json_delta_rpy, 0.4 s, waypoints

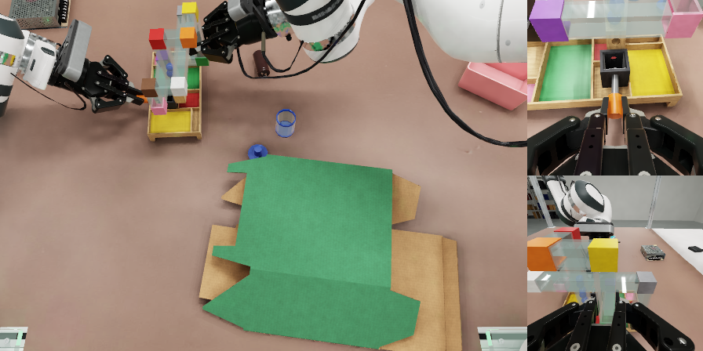R 597 125 154, 0 89 -45, 100 0 0, 24. L 540 256 53, -2 -79 -61, -100 2 0, 16. Camera 20 -6 834, 40 -1 -92, -1 -100 1

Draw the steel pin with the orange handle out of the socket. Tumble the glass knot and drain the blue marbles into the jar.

{"right": {"position": {"x": 2.4, "y": 11.5, "z": -4.4}, "rotation": {"roll": 0.1, "pitch": -0.2, "yaw": 0.1}, "grip": 0.00}, "left": {"position": {"x": 0.0, "y": -0.1, "z": 0.0}, "grip": 0.01}}
